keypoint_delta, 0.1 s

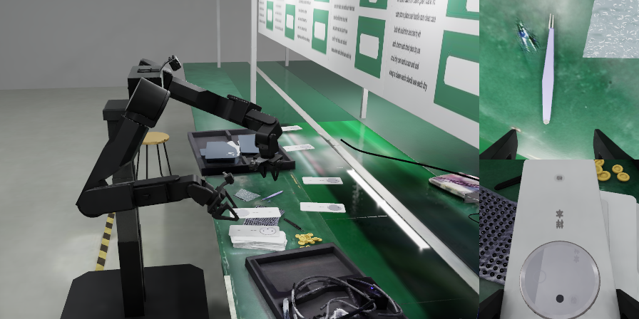R -17 721 1455, 80 60 5, 7 0 -100, 74. L 120 720 1776, 12 99 10, -76 2 65, 52. Camera 806, 0 34 94, 100 0 0

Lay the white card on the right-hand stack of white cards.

R496513499506501476492502497 L492514489516496515502499513
